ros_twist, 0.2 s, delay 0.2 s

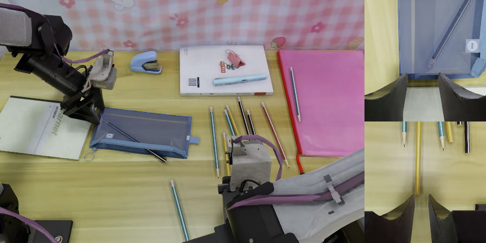R 50 -112 43, 72 -2 -70, 4 -100 6, 19. L 286 190 23, -9 -64 -76, -99 11 2, 42. Camera -141 -5 590, 58 0 -82, 0 -100 0

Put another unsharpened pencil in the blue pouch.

right_twist: {linear: {x: 0.001, y: 0.002, z: -0.001}, angular: {x: 0.00, y: 0.00, z: 0.00}}
right_gripper: {position: 0.019}
left_twist: {linear: {x: 0.000, y: 0.000, z: 0.000}, angular: {x: 0.00, y: 0.00, z: 0.00}}
left_gripper: {position: 0.042}
